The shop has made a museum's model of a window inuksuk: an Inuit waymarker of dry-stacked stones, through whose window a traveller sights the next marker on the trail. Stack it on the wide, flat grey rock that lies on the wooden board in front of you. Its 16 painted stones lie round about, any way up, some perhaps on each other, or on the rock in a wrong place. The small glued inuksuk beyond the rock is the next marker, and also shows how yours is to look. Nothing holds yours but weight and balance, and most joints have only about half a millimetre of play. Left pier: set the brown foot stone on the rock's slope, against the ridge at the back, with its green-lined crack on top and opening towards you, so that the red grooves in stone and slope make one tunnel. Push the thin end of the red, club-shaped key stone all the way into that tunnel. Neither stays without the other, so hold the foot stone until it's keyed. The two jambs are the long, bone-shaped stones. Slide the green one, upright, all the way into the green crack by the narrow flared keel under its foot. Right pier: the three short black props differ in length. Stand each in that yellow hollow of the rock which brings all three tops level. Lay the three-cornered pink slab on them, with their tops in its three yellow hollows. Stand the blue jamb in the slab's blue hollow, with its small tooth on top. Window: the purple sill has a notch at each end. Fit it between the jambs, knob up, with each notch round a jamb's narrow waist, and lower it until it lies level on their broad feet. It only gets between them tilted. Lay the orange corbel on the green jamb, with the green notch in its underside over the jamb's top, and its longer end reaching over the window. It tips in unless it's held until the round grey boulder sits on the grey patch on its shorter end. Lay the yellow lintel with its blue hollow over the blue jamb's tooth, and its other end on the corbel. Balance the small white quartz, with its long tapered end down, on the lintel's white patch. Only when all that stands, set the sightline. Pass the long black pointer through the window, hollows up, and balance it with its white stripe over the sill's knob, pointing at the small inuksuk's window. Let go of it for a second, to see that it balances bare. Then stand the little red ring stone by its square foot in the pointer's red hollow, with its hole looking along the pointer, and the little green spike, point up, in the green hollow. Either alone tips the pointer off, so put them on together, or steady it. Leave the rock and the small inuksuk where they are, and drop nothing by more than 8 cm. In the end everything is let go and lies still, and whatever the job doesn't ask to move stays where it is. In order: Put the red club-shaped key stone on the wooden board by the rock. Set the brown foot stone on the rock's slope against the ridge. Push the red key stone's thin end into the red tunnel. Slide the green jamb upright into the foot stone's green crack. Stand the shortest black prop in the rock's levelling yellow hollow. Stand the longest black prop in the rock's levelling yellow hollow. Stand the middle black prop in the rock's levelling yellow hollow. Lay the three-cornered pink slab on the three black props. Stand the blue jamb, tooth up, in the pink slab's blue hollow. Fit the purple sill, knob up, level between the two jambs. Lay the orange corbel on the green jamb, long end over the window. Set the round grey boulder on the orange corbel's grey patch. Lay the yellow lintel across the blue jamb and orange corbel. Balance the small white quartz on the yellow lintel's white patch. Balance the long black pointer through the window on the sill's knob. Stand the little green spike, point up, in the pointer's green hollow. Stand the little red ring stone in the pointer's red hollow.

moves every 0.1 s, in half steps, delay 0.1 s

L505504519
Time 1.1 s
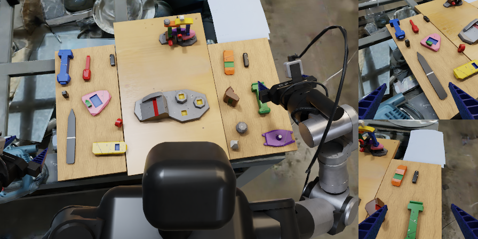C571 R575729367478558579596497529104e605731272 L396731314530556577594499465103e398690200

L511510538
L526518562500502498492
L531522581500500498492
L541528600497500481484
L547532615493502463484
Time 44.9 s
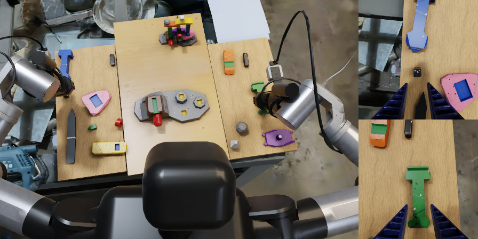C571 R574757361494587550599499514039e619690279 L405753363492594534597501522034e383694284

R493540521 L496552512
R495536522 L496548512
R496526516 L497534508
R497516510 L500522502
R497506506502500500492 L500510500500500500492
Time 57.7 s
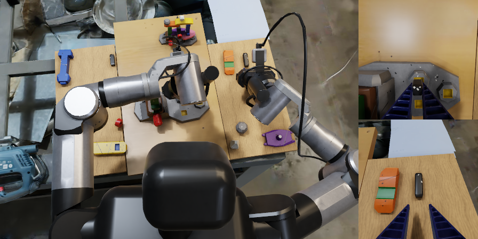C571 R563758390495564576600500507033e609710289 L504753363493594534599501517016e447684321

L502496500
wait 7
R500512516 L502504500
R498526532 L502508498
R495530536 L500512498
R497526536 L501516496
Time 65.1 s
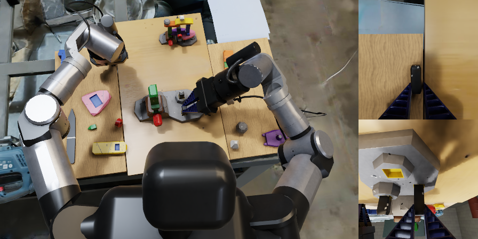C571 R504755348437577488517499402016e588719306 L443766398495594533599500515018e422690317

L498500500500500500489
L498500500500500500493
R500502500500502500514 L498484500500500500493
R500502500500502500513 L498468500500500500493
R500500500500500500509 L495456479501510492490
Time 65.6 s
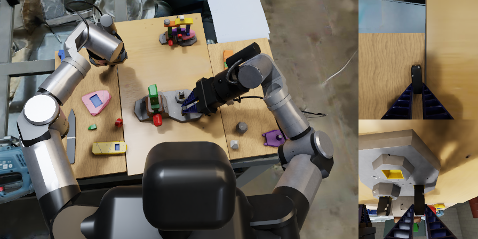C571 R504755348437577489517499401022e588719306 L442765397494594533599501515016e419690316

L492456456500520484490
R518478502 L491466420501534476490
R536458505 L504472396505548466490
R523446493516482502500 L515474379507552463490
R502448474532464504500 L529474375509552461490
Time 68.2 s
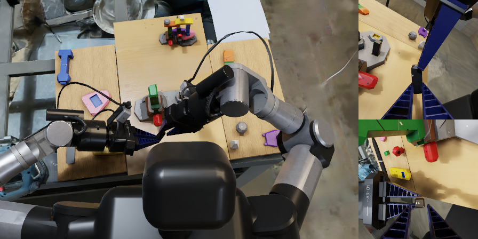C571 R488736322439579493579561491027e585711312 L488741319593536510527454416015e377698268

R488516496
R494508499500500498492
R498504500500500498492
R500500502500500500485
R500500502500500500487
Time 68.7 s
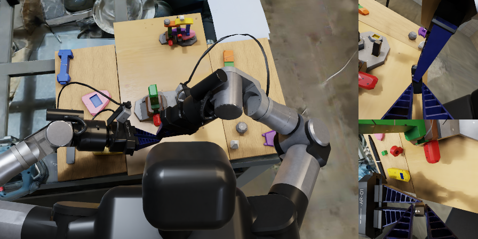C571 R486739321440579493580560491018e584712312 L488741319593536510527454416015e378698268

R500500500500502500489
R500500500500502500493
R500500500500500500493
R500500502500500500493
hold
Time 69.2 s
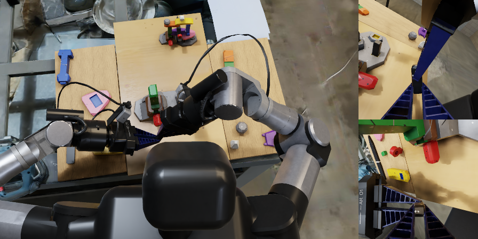C571 R486739321440579493580560491015e584712312 L488741319593536510527454415015e378698268

hold
hold
L500500500500500500515
L500500500500500500515
L500500500500500500511
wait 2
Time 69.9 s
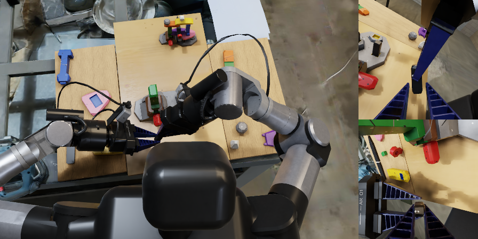C571 R486739322440579493580560491015e584712312 L488741319593536510527454415029e377697267

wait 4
L478492497
L456484496
R511494512506500497490 L436498513500496512500
R521488523513500492490 L427508528501496520500e494466483
R535484541523500483490 L411516546503494535540e499460496
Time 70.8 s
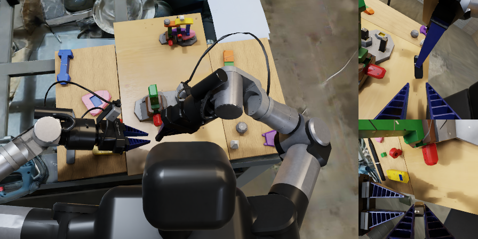C571 R489738324442581497581558494015e584709313 L477739321590542510530456415029e376691265

R543484552529500480490 L396524564504492545540
R559494569536498471490 L391522572505494549540
R574504581541498463490 L389524574505494549540
R575516585542498459490 L389524574505494549529
R575528583540496457490e512448502 L391522574503494549513
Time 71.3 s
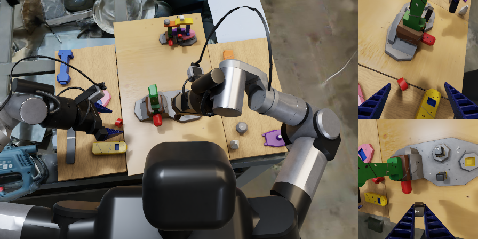C571 R503738341464590523593535509015e585699315 L451746336566573516548475416095e377683268

R565540570533496462490e512458500 L400520569502496547500
R560546563529498466490 L406518566502496545500
R541548540518498474490 L428518553501496535500
R527544524510500483490 L446518541501496524500
R514538512505500493490e504498499 L468524526500498514500
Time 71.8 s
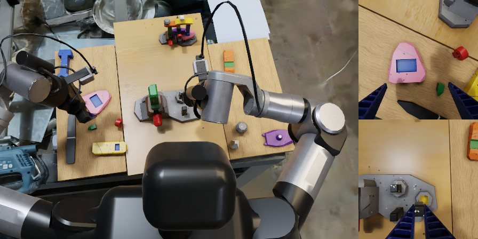C571 R518747358490588547599503516015e586693316 L427751352533592519556497417102e381687280

R508534503e506496497 L488526516501498508500
R506516501 L497518506
R502506498 L500504502e502512502
Le500510500
hold
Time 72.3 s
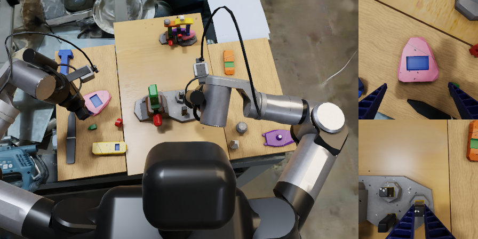C571 R519752359491587548599501517015e587693315 L425755355527594520556501417102e382690283

L496504497
L496504497
hold
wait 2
R500504500502500498490 L505520505
R500508500 L513538510500498500500
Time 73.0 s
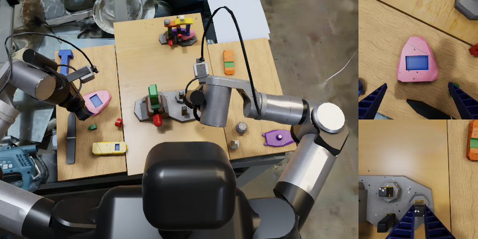C571 R519753359492587548599500516015e587694315 L425756355527594520557501418102e382691283

R498510498 L517548506
R498510498 L513544506
R498508500 L508532503
R498508500e504492499 L506520501
R500508500e504492499 L502510502
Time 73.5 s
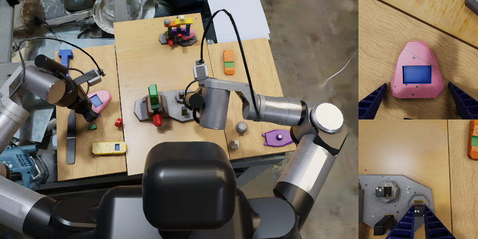C571 R519755359492587548599500516015e587694315 L428765357527594520557501418102e384695285

R502506502 L502504500
R500506502 L500502500498498500492
R500508500 L500502500500500500492
R500504500 L502500500500500498484
L500500500500500500484
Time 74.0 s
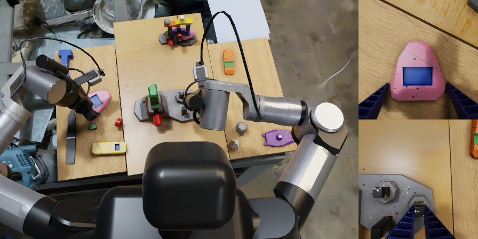C571 R519757359492587549599500516015e587694315 L428766357528594520558500418090e384696285

L498500500500500500484
L498500500500500500484
L498500500500500500492
R498502500500500500514 L498488500500500500492
R498502500500500500513 L498474500500500500492
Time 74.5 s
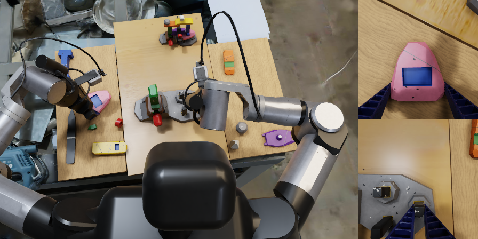C571 R519757359492587549599500516018e587694315 L428765357528594520558500419086e384695286

R500500500500500500509 L508444503502502500490
L520422503502504500490
R501486494 L538396505502506500490
R502472486 L550382503502508502490
R500462484 L564374505502512500490
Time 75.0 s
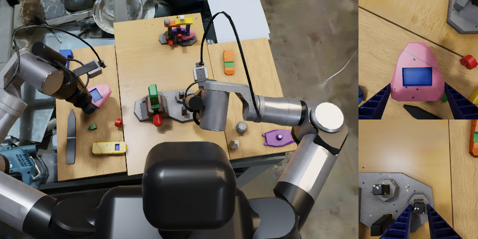C571 R519755357492587548599500516027e588693314 L434745356527594518555500417086e387689290

R502462484 L570378504502514500490
R510462483495512520500 L578382505502514500490
R521462483491526537500 L586388504502514500490
R532470486483538550500 L599402501502516500490
R532476486478544560500 L607412501502518500490
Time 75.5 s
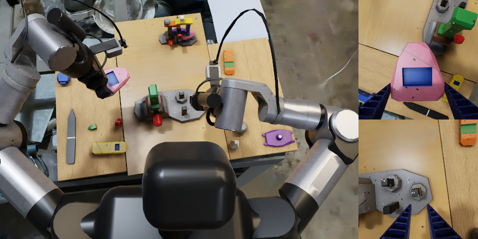C571 R523746352479588543597524499027e599690306 L455716356529595515544501410086e401679304

R540478491472548559500 L621448499502520500490e581450545
R538482489468546558500 L630478498502520500490e582458537
R539480493464546556500 L623524499500520502490
R542482492460544553500 L619552498500520502490
R541482496457542551500 L602582496500516502490
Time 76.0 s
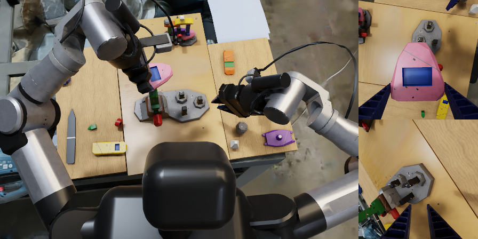C571 R530741349451581532567558453027e615688287 L484713356531594511529501404086e419674314

R543484496451542548500 L591594496500514500490e546532520
R543482496447540545500 L575608496498514500490e538538515
R543482496446536543500 L565610497500512502490
R543484496442534540500 L543592496500508502490
R541484494438532540500 L529572494
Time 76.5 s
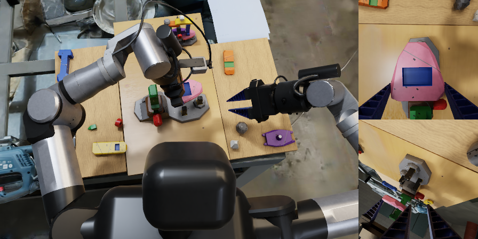C571 R540736346427566516518542411027e620688276 L505738356532594507517502402086e430683319

R535484495445524533500 L512552498
R529490498454518526500 L507542495
R518490500469512518500 L502522498
R514494500478508511500 L505508497
R506494501489504505500 L504500499
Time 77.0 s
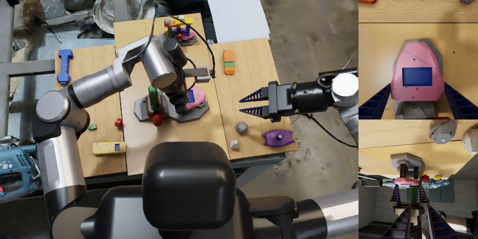C571 R547733344414550505495500400027e620693277 L507749355532595507516502401086e432689320

hold
R500496502
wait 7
L500504500
L500506500
L498508498
L498510498
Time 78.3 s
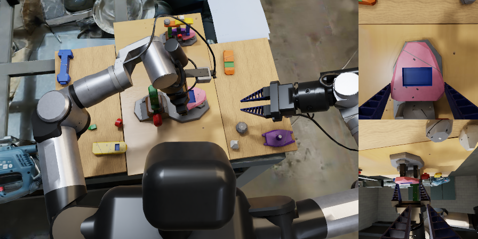C571 R548733344414550505494499400027e619693277 L508749356532594507516502401086e432689320

L498510498
L498508498
L500508498
L500508498
L498510498
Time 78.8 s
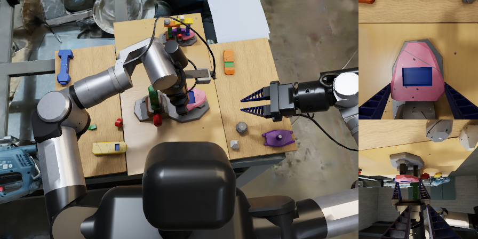C571 R548733344414550505494499400027e619693277 L508750356532594507516502401086e432690320

L498510498
L498506498
L500504498
hold
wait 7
L498500500500500500514
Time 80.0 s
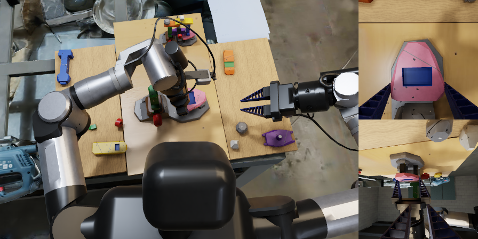C571 R548733344414550505494499400027e619693277 L508752355532594507516502401086e432691320

L500498500500500500512
L500498500500500500508
hold
L494474499
L486452498
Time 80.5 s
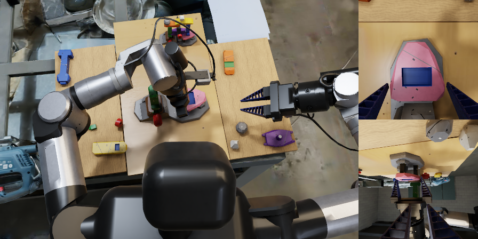C571 R548733344414550505494499400027e619693277 L507751354532595506516501401097e431689319

L477430507502496498492
L471426508502492500492
L453408516502482502484
L439394520500476502484
L425390528500470502484
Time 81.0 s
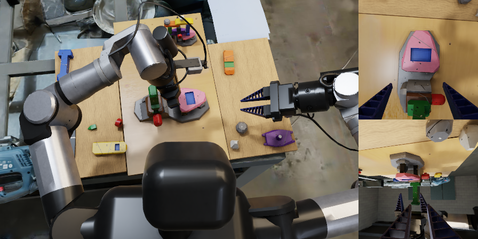C571 R548733344414550505494499400027e619693277 L498734356530595508525500403081e427681318

L419396529500466502484
L411404530500464502484
L405410531500462502484
L396424534500458502484
L390436533502456502485e470448468
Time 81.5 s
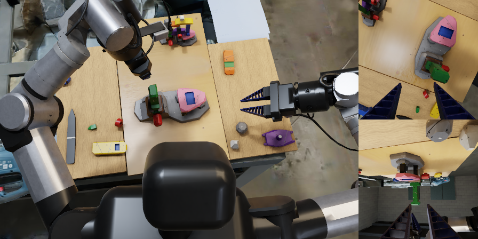C571 R548733344414550505494499400027e619693277 L475711363523596514554500416052e420669313

L382462536502452502491e462458467
L375478539502450502500
L378508536502452500500
L382524534504452501500
L387552531502454500500
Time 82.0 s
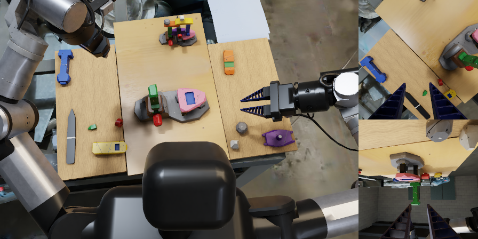C571 R548733344414550505494499400027e619693277 L444706373513596523584502446040e410664306

L395564530504458499500
L400580525504462499500
L408586524504466499500
L414594521504468499500
L419598519505468497500
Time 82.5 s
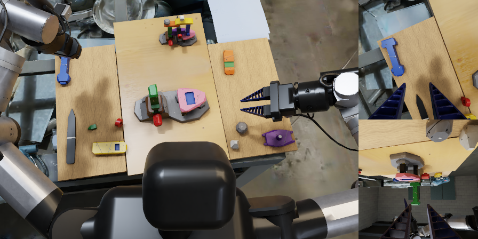C571 R548733344414550505494499400027e619693277 L415728381503595531598502483040e399673301

L429598516502472498500
L435596517502474498500
L456578514504482499500
L470564510502488498500
L486542510
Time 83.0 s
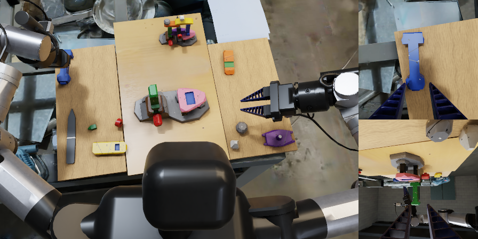C571 R548733344414550505494499400027e619693277 L402750385498594533600501501040e395681300

L493534509
L499514508
L499502504
L499496504
L501496504
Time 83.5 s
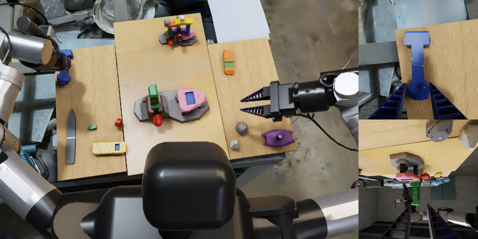C571 R548733344414550505494499400027e619693277 L400756386498594533600501503040e395684301

L502496502
L502496502
L501496504
L501494504
L501494504
L501494504
L501494504
L502494502
L504494503
L501494504
L499494504
L501494504
L504494503
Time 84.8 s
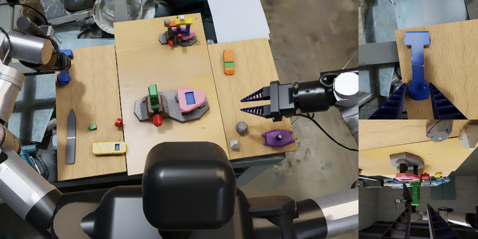C571 R548733344414550505494499400027e619693277 L400756386498594533600501503040e395684301

L504494503
L501494504
L499494504
L499494504
L501494504
L503516510
L502536518
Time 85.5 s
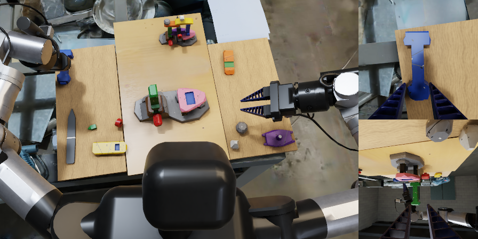C571 R548733344414550505494499400027e619693277 L400757387498594534600501503040e396685301

L500544516
L498536516
L498524512
L499514508
L499504506502498500492
